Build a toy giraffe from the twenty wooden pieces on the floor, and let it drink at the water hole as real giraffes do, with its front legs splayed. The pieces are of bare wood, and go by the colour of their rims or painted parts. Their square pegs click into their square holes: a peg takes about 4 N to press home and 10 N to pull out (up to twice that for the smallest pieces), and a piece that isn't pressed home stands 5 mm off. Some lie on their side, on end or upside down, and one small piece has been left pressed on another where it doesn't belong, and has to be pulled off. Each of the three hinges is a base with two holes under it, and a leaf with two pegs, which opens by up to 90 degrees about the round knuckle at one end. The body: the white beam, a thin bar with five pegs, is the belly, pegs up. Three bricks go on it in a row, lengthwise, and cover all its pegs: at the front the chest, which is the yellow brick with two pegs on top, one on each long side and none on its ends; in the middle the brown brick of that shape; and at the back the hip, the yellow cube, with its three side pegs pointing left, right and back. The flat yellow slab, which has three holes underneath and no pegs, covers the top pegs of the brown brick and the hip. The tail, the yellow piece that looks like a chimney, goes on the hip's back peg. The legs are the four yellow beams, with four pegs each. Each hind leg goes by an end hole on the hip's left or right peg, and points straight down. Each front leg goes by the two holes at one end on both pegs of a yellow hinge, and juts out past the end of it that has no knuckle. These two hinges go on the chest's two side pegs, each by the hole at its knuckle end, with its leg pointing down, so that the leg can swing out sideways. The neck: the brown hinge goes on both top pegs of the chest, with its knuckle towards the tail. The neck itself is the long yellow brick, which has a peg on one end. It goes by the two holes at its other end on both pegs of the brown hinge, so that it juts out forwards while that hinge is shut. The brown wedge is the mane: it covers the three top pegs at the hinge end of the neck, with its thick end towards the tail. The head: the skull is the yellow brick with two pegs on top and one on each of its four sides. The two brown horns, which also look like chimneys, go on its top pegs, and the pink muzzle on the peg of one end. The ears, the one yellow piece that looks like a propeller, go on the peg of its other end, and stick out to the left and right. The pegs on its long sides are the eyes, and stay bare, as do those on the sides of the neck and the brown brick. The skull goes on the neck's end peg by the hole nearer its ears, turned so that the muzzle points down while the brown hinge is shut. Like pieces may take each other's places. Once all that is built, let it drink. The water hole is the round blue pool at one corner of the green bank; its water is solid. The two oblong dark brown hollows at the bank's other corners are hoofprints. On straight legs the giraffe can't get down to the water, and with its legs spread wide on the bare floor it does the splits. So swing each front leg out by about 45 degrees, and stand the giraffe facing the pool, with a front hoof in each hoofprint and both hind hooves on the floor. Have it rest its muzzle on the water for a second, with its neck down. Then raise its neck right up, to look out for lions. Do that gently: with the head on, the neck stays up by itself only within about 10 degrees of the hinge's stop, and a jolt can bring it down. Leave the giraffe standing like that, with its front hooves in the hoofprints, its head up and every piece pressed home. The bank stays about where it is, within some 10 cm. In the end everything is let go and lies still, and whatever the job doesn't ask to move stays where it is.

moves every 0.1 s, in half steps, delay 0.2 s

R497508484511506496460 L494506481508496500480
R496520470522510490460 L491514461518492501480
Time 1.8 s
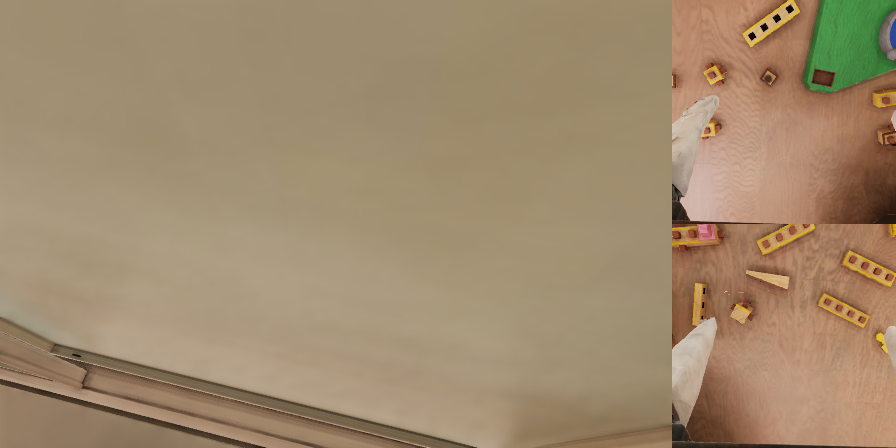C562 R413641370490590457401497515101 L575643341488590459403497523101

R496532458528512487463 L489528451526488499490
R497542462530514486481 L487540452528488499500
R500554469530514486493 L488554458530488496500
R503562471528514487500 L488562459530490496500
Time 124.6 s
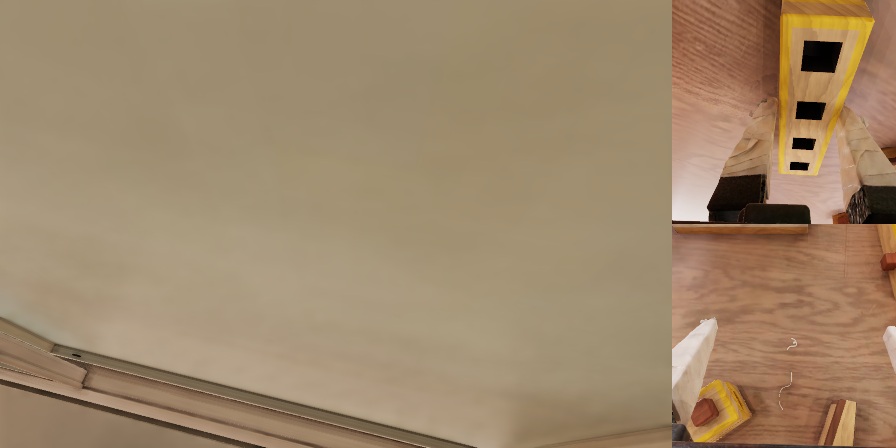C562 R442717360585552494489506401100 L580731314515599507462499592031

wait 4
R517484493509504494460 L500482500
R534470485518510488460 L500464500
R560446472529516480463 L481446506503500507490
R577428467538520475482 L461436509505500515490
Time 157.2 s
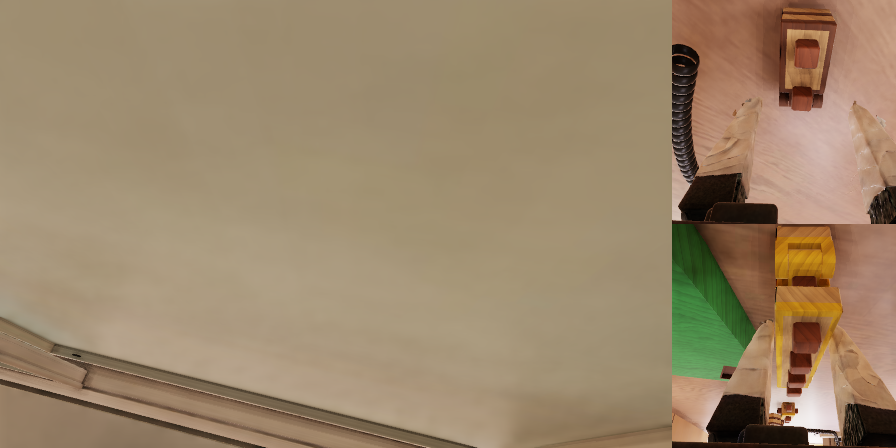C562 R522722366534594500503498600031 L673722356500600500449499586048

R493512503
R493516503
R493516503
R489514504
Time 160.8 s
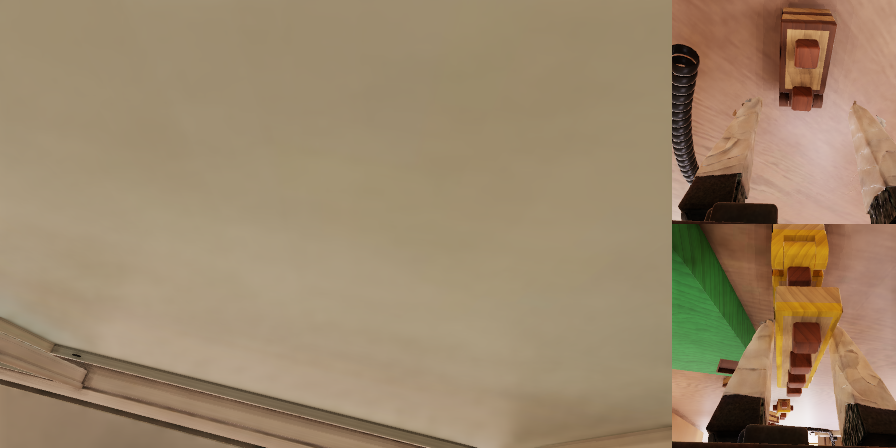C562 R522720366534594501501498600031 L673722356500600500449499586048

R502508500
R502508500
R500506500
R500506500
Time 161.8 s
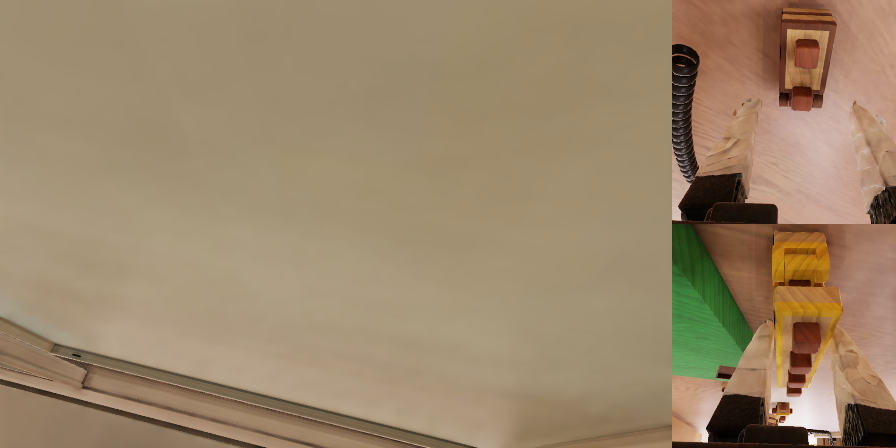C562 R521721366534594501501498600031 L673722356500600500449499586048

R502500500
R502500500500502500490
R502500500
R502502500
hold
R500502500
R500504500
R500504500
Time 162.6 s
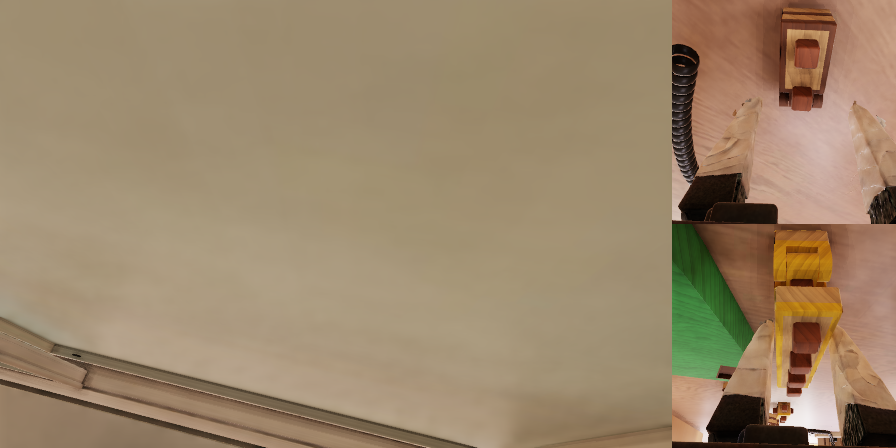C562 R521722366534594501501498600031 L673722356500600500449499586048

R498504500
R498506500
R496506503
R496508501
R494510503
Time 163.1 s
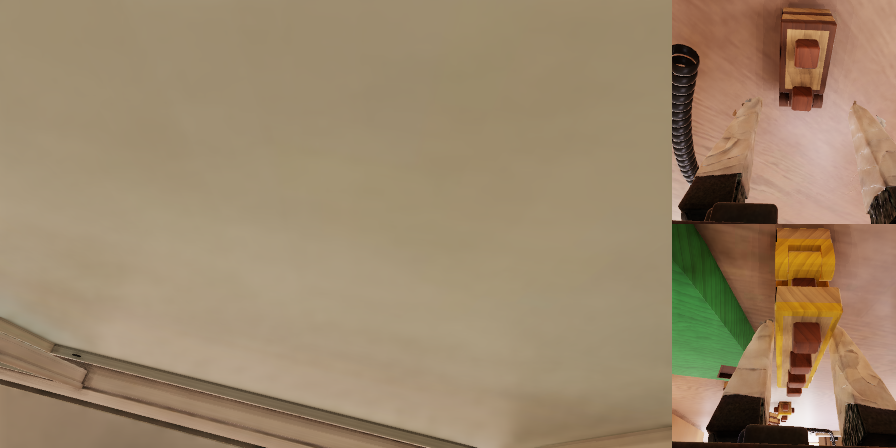C562 R522722366534594501501499600031 L673722356500600500449499586048

R494514503
R493512503
R491512504
R491512504
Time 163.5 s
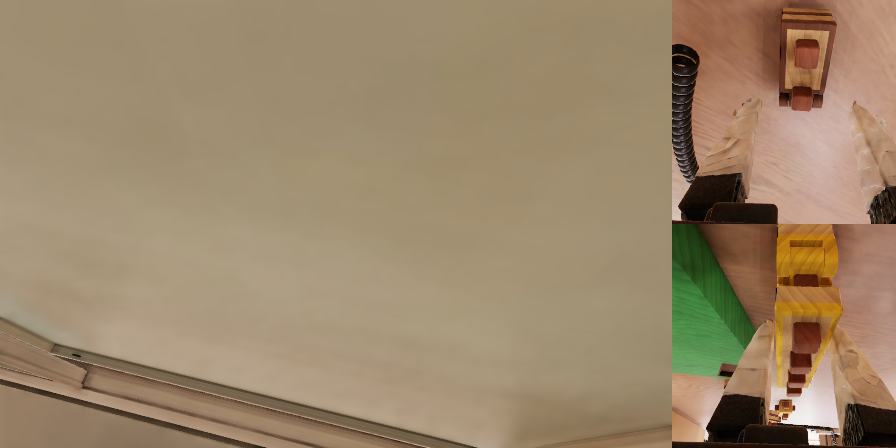C562 R522722366535594501502499600031 L673722356500600500449499586048

R491512504
R491512504
R491512504
R491512504
R491512504
R491512504
R491512504
R491512504
R491512504
R491512504
R494496503
R496482501
R496478501
R498476502
R502480498
R504484499
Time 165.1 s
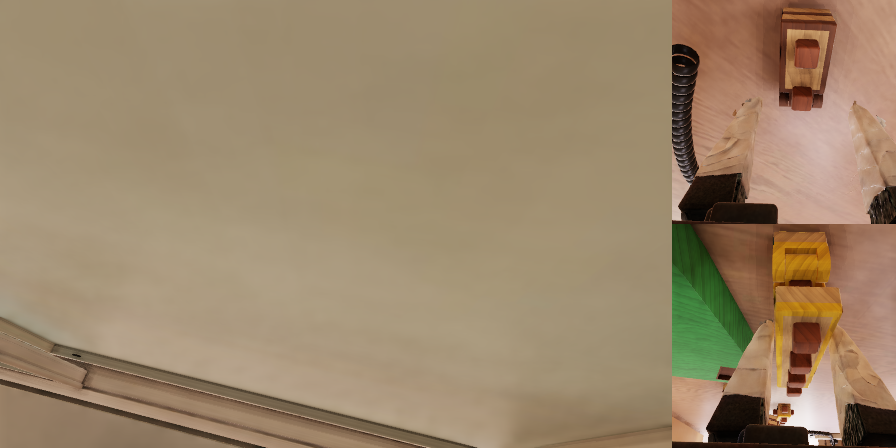C562 R521721366533594501501498600031 L673722356500600500449499586048

R504490499
R504492499
R504492499
R504492499
R504492499
R500496500
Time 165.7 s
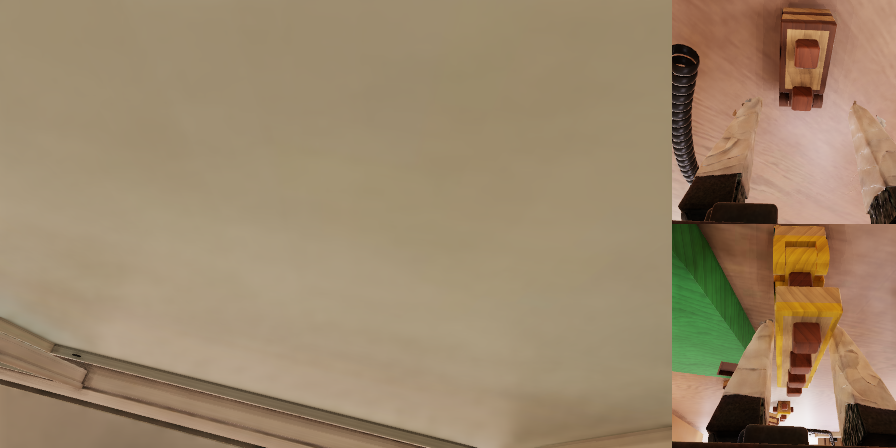C562 R521720366533594501501498600031 L673722356500600500449499586048

hold
hold
hold
hold
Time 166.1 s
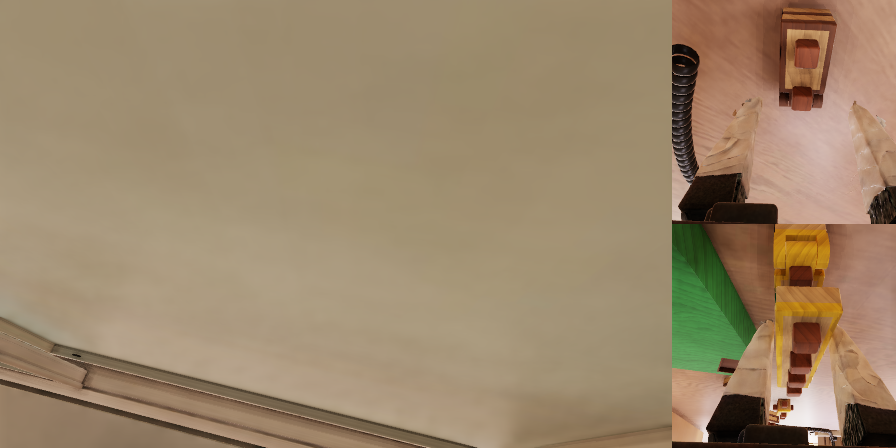C562 R521719366534594501501498600031 L673722356500600500449499586048

R498504500498500500490
R494510503
R493514505498500502490
R493512505
R495512505
R498512502
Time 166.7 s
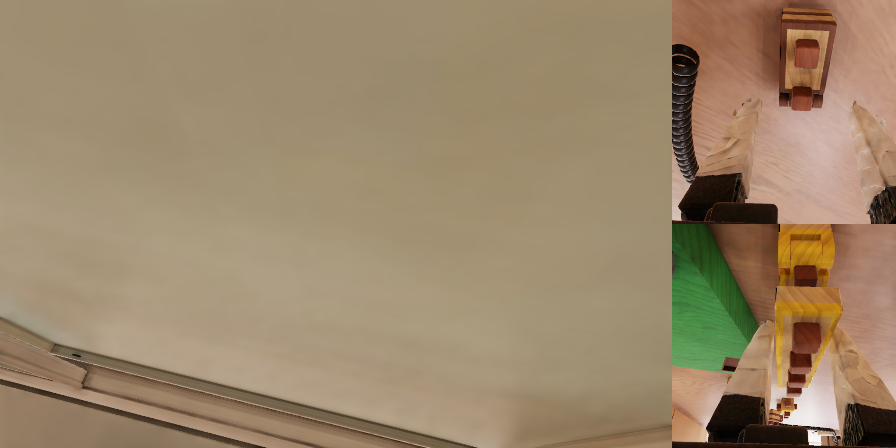C562 R521719366534594500503499600031 L673722356500600500449499586048

R500510502
R500508502
R500506500
R500506500
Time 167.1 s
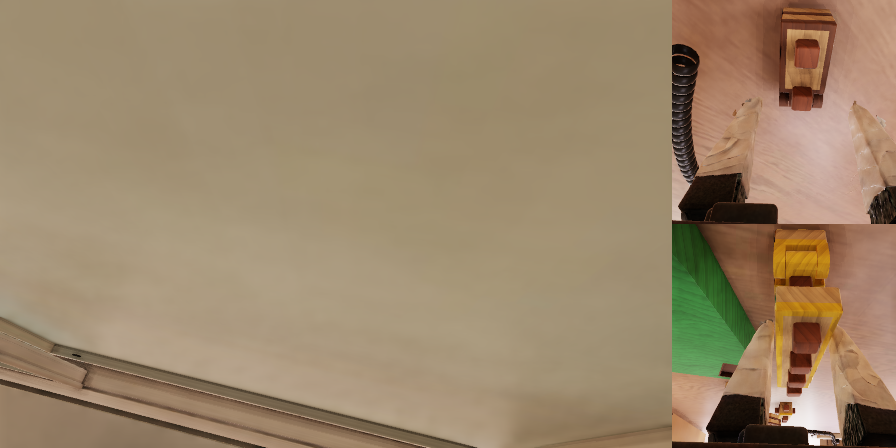C562 R521721366533594500502499600031 L673722356500600500449499586048

R502504498
R502504500
hold
hold
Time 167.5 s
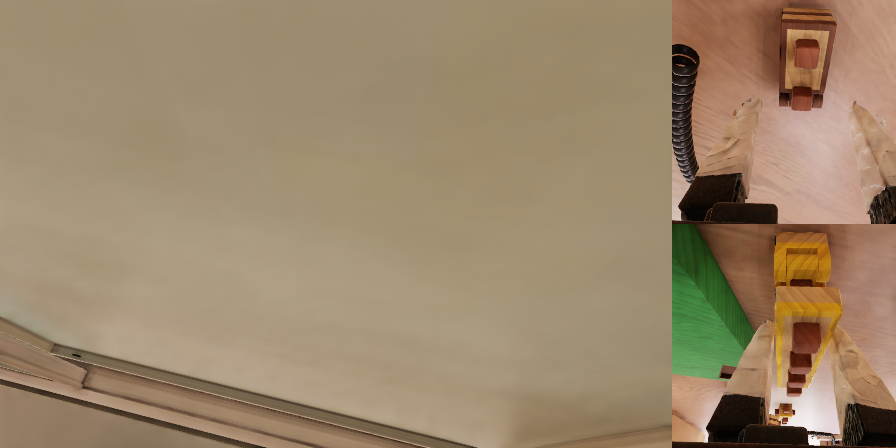C562 R521721366533594500502500600031 L673722356500600500449499586048

hold
R500500502
hold
R500500502
R500502500
hold
R500504500
R500504500498500498490
hold
R498504500
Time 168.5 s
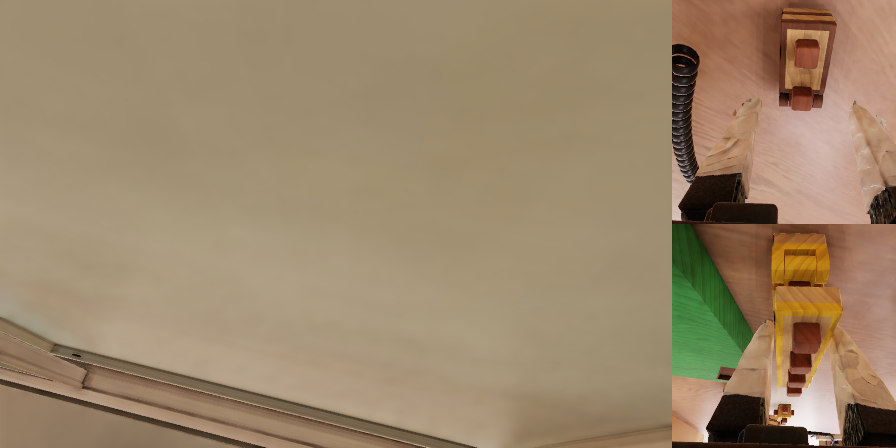C562 R521722366533594500502500600031 L673722356500600500449499586048

R498504502
R496506503
R497506505
R496510503
R496512503
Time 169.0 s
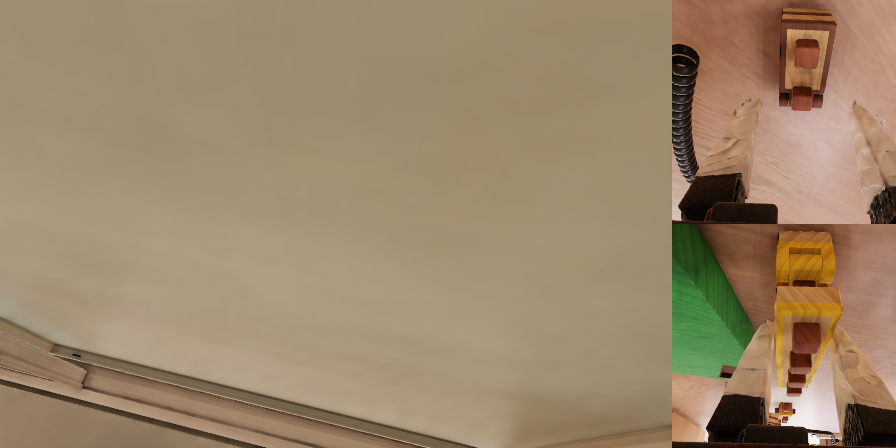C562 R521722366534594499502501600031 L673722356500600500449499586048

R497512505
R498506502
hold
hold
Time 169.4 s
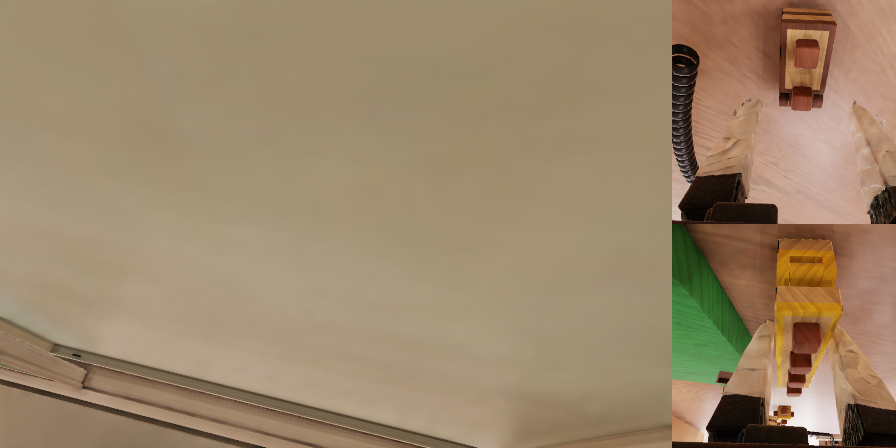C562 R521723367534594499502500600031 L673722356500600500449499586048

R496508501500500502490
R492514501
R490518502501500504490
R487520505
R485522505
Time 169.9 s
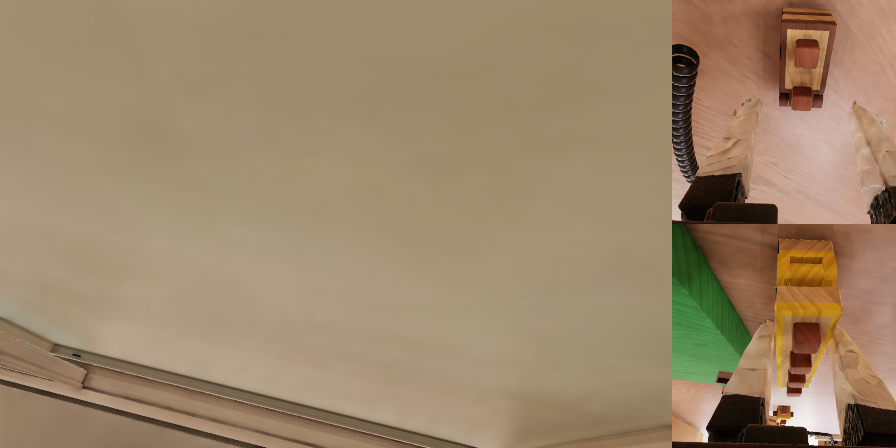C562 R521724367534594499501500600031 L673722356500600500449499586048

R481526506501500506490
R479528506501500508490
R481524506503500506490
R481524506503500506490
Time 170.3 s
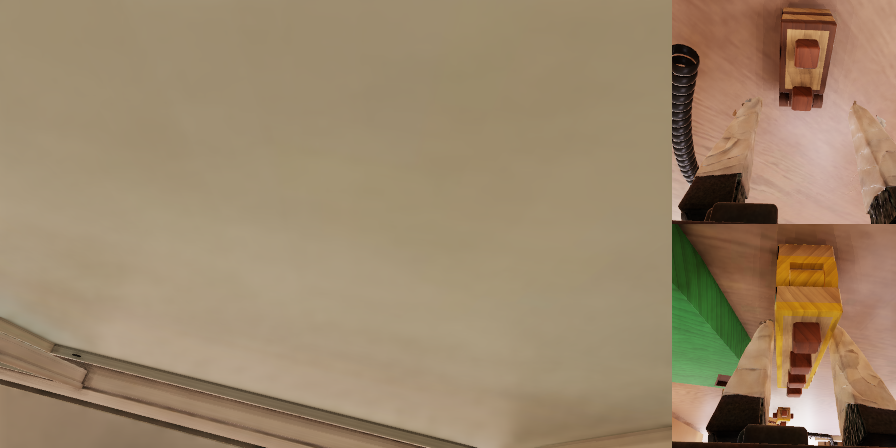C562 R521725367534594499501500600031 L673722356500600500449499586048

R481524506501502506490
R479524506501502506490
R479524508501500506490
R479524508501500506490
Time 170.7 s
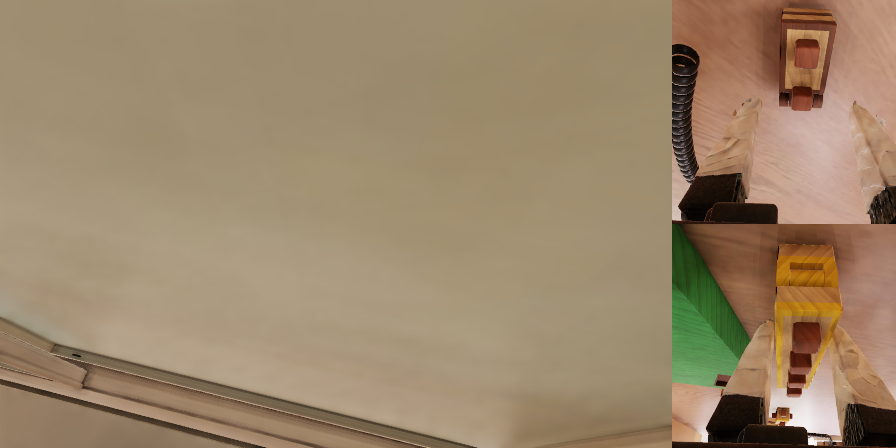C562 R521725367534594499501500600031 L673722356500600500449499586048

R479524508503502506490
R479524508503502506490
R479524508501502506490
R479524508501502506490
R479524508503502506490
R479524508503502506490
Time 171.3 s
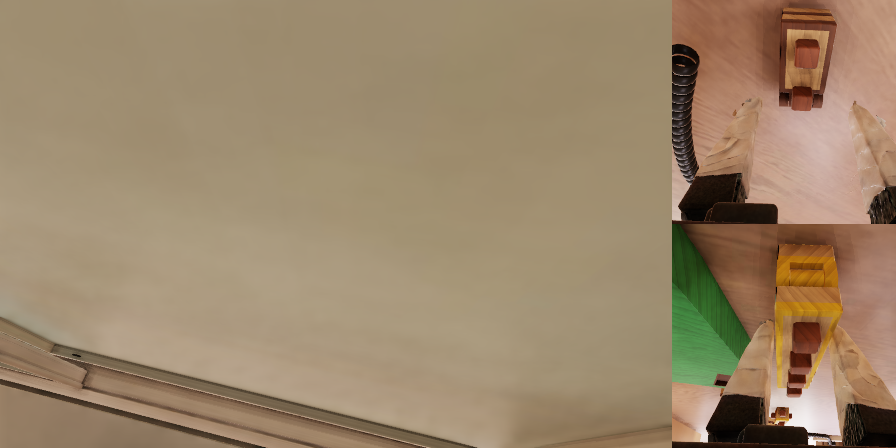C562 R521725367534594499500501600031 L673722356500600500449499586048

R479524506501500508490
R489512504501500504520
R500500500500502500520
R500480498500502498516
R503456493
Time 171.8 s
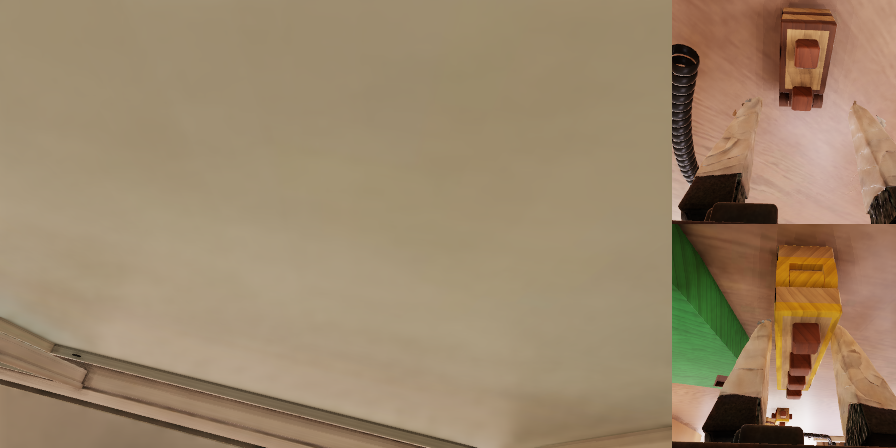C562 R520725367533594499501500600040 L673722356500600500449499586048

R488436492500500500500
R476428480498502502500
R440450462498502511500
R411472448499504516500
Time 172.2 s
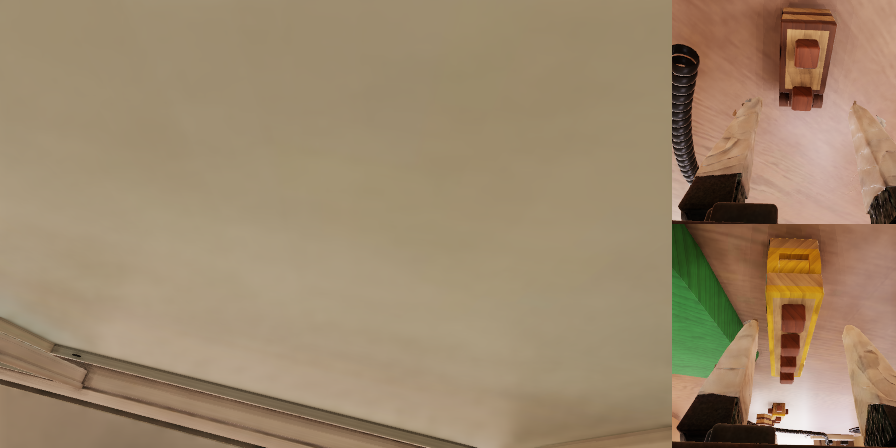C562 R519719368532595500500500600049 L673722356500600500449499586048

R393486439500504522500
R387490438501504524500
R390488437500504522500
R391488439500504520500
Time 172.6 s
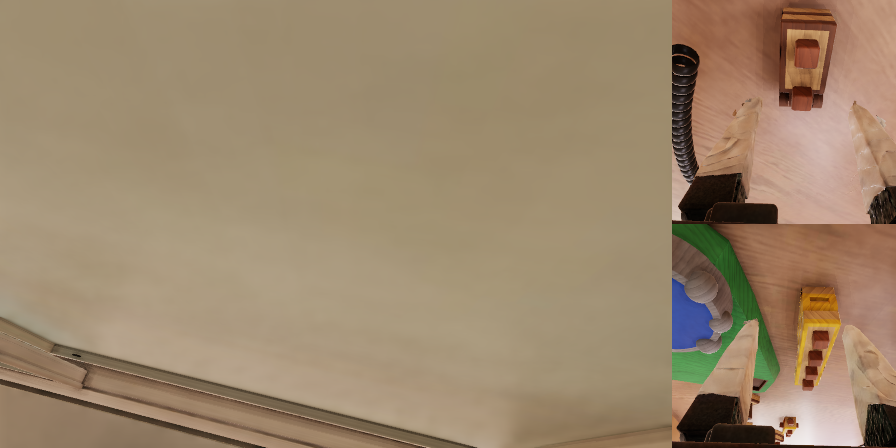C562 R503714360521598500501500600049 L673722356500600500449499586048

R391488439498504521500
R389488440498502523500
R391488439500504522500
R390488437500504522500
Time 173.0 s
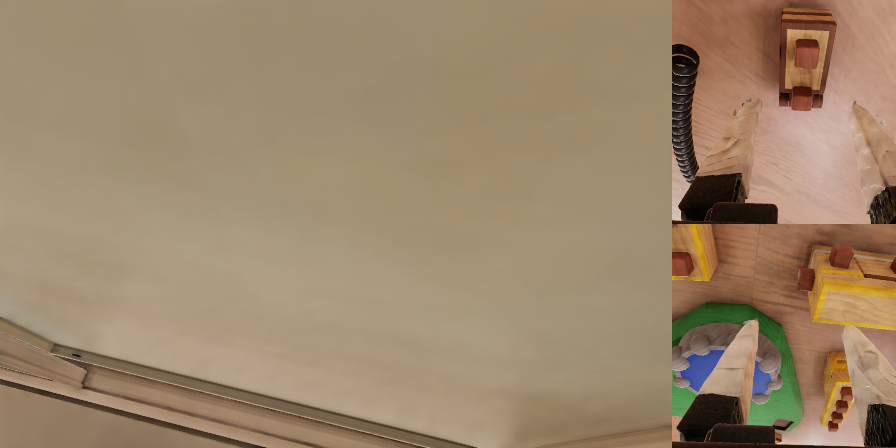C562 R482713350507600500502499600049 L673722356500600500449499586048

R390488437498504523500
R390488437496504523500
R406498444497504519500
R422508452497504515500
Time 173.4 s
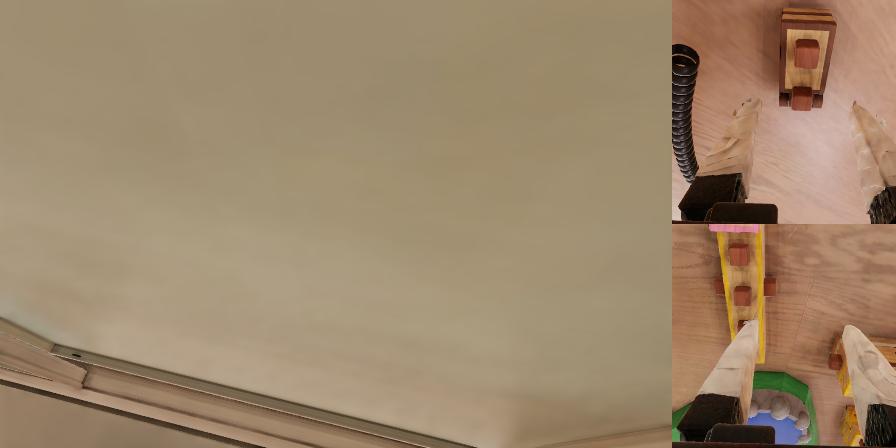C562 R461713340491600502503498600049 L673722356500600500449499586048

R454518472497502507500
R480524492
R495514497
R502506500
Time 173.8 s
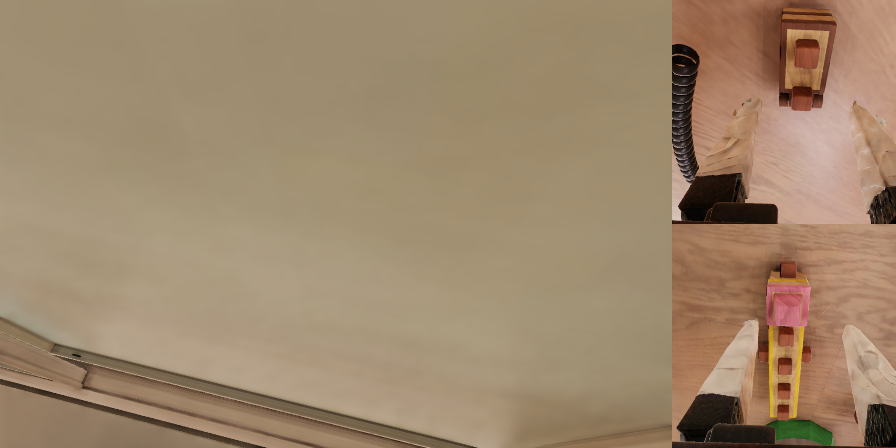C562 R448715333483599501504500600049 L673722356500600500449499586048

hold
hold
hold
hold
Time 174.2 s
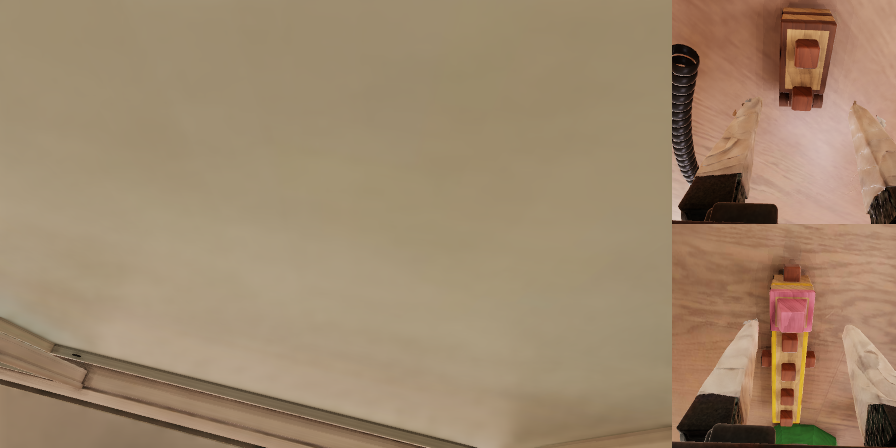C562 R448716332483599500505500600049 L673722356500600500449499586048

L500518500
L500532502
L501530504
L497528505
L501524504
L500524502
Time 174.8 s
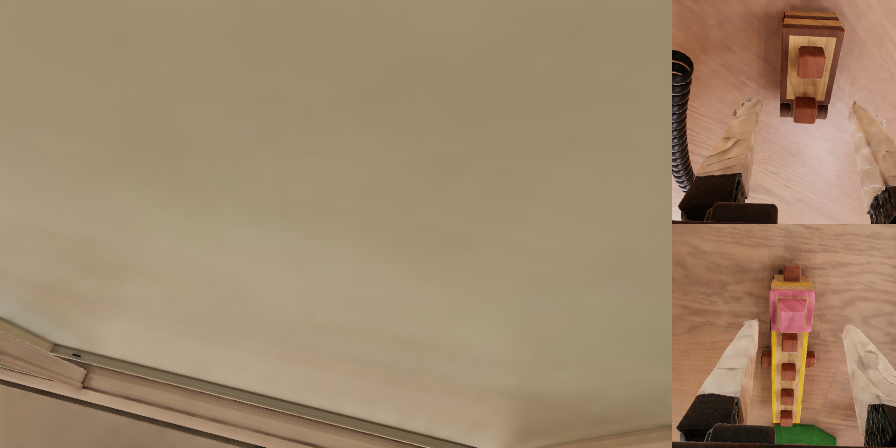C562 R448716332483599500505500600049 L674726356500600500449500586048

L498516502
L498514502
L502512502
L500516500
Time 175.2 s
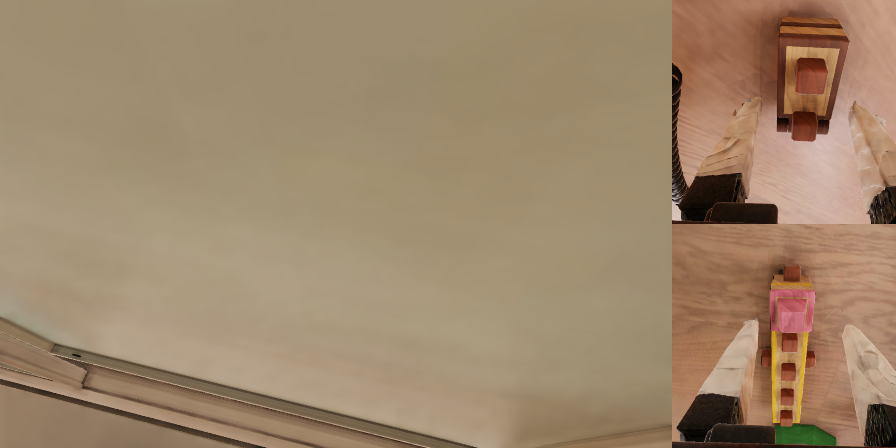C562 R448716332483599500505500600049 L674729356500600500449500586048

L500516502
L498516502
L500512502
L500506500500500500460
